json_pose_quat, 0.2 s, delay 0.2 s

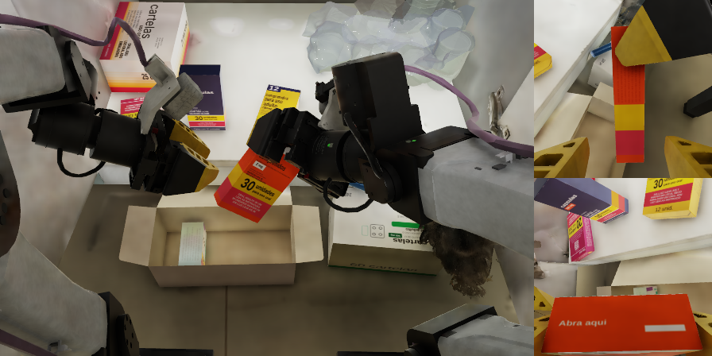R 265 -5 258, 51 59 -63, 0 -73 -69, 71. L 241 92 272, 10 -85 -52, -87 -33 36, 49. Camera -89 3 711, 57 2 -82, 2 -100 -1
{"right": {"position": [0.265, -0.005, 0.258], "rotation": [0.356, -0.896, 0.099, -0.245], "gripper": 0.071}, "left": {"position": [0.241, 0.092, 0.272], "rotation": [0.394, 0.763, -0.425, 0.288], "gripper": 0.049}}

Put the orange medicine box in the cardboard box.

{"right": {"rotation": [0.355, -0.897, 0.098, -0.245], "gripper": 0.068}, "left": {"position": [0.244, 0.067, 0.259], "rotation": [0.392, 0.761, -0.427, 0.292]}}
